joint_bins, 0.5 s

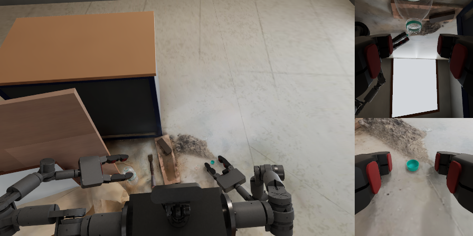R joints -55 72 87 54 -35 -84 3, 469 -312 25, 80 34 -50, 39 -92 0, 106. L joints -100 -7 143 -96 -158 48 -60, 382 299 301, 24 -83 -51, 97 25 5, 106. Camera -98 4 1619, 53 -3 -85, -7 -100 -1

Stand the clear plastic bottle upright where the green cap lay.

128 129 127 128 129 128 129 255 128 128 128 128 128 128 128 255
